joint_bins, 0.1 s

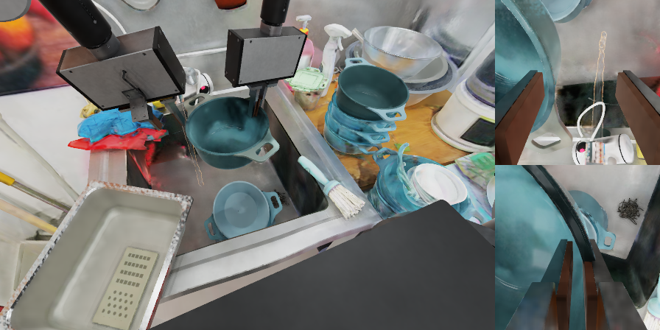R joints 32 77 -20 -81 128 77 51, 513 -195 427, -2 16 -99, 15 -98 -16, 5. L joints -22 99 -12 -80 -102 87 105, 502 -11 464, 13 -26 -96, 32 92 -21, 41. Torso joints 476. Base. Head -22 53. Camera 130 -22 772, 56 -23 -79, -37 -93 1

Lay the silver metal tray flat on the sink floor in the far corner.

132 123 126 124 128 128 133 0 133 116 123 119 123 131 136 141 128 128 128 128 128 128
